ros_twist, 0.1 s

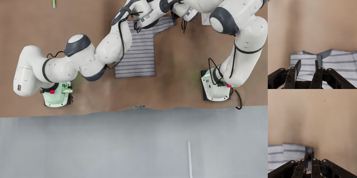R 450 -296 28, 17 21 -96, 12 -97 -19, 11. L 419 -17 110, 35 39 -85, 1 -91 -42, 40. Camera -287 13 1303, 18 0 -98, -4 -100 -1

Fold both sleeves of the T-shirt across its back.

right_twist: {linear: {x: -0.007, y: 0.020, z: 0.051}, angular: {x: -0.13, y: -0.03, z: -0.06}}
right_gripper: {position: 0.000}
left_twist: {linear: {x: -0.030, y: 0.083, z: 0.028}, angular: {x: -0.18, y: 0.26, z: 0.07}}
left_gripper: {position: 0.040}
